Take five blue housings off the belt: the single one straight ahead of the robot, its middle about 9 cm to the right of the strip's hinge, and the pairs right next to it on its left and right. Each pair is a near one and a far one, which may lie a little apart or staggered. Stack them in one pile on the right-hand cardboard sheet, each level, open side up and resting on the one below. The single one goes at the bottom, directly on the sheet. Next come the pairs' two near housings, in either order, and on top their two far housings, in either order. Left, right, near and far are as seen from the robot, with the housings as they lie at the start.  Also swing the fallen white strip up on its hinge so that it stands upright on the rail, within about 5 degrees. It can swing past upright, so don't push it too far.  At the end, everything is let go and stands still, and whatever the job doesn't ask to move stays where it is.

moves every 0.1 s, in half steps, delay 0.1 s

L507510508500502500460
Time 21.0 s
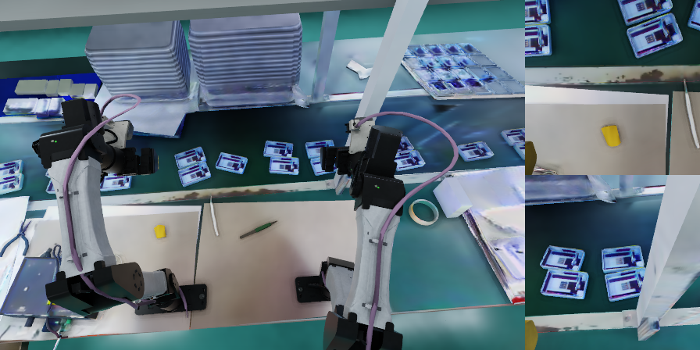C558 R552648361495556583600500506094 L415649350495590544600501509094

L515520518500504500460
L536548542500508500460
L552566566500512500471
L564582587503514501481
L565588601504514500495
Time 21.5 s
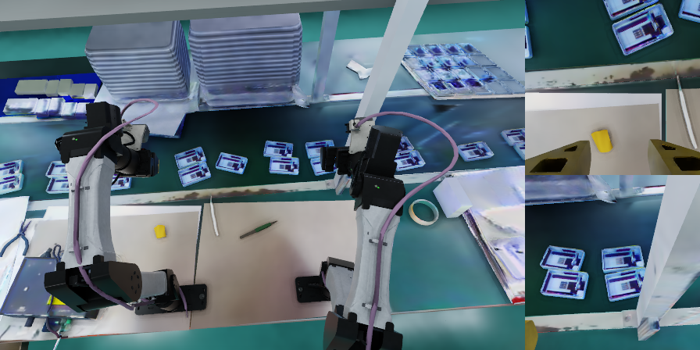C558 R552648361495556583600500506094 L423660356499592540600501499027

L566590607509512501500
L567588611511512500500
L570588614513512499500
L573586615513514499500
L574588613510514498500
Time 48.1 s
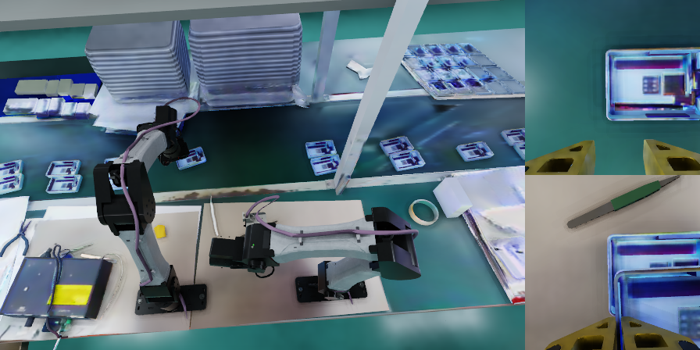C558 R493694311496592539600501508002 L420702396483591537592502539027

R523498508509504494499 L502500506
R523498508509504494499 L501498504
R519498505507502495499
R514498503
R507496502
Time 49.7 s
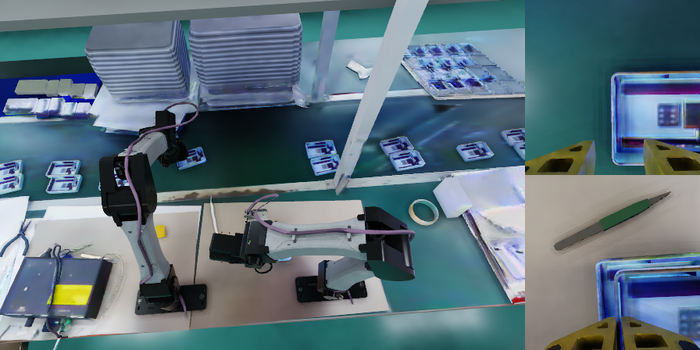C558 R494699316500591543600498505002 L416714401483591537592502539027

R481530505497496503499 L491550514
R484522504 L492530507
R486516503 L494516502
R488510503 L497508497
R490508502 L496506495
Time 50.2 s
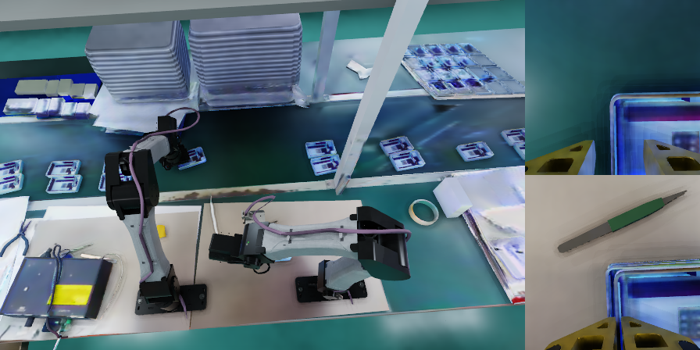C558 R492701316498590543600499506002 L415720404483591538592501539027

R493508503 L497506493
R494508500 L497506493
R495504498 L499508492
R497502497 L499508492
L499506492
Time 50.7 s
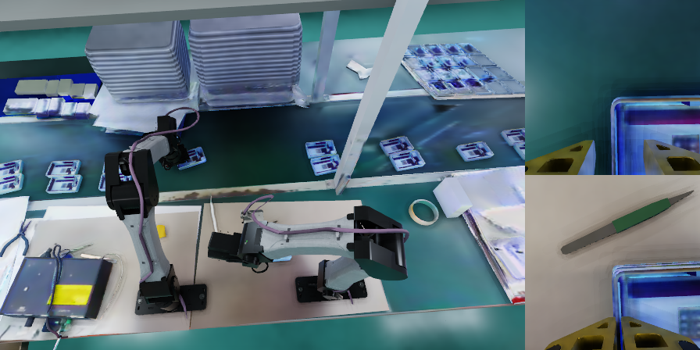C558 R491702317498591542600499507002 L415720404483591538592501539027

L500504494
hold
hold
hold
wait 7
R500502500 L501498502502500499473
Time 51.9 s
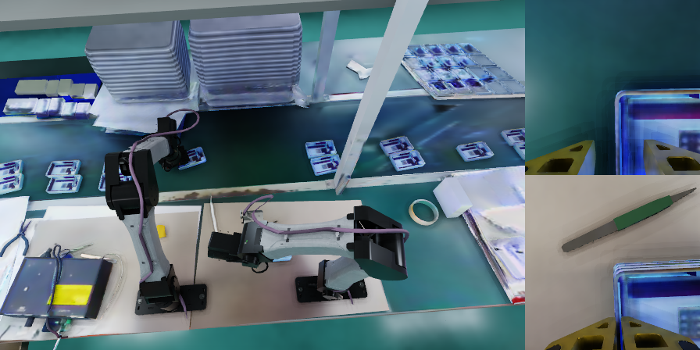C558 R491702317498591541600499507002 L414721403483591537592501539027

R500506500 L501498502502500499473
R500506500500500500533 L501496502500500500491
R500504500500500500533 L501496502
R500486500500500500522 L501478502
R500466500 L501462502
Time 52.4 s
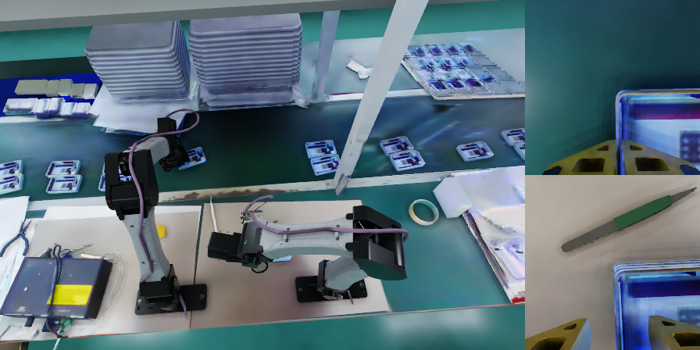C558 R491703317498591541600499507033 L414721403483591537592501539002

R516422509 L507416495
R528382517 L512372491
R575376537 L542358460506504500499
R618392548 L570366427506508500499
R649416556503494492540 L601406390500512500499
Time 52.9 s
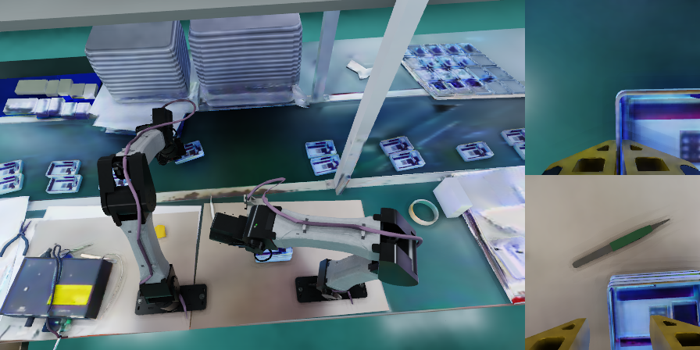C558 R499685324496590543600503502034 L418703399484590540593500537002

R650424553509488490540 L611442373494512500499
R637424554514482492540 L605464369492508501499
R630420557517478493522 L598464371494504502499
R617420557517474495512 L595460375498502501499
R601420559520470496500 L595460375501502502499
